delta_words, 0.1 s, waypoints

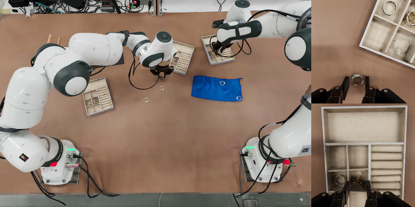R 392 996 733, 0 100 -1, 98 0 20, 33. L 27 1017 568, -1 100 0, 100 1 3, 33. Camera 1035, -1 93 35, 100 1 0

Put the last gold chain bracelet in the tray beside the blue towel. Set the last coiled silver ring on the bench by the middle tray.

R right 0 open 35 L up 2 near 1 tipaway 0 open 35
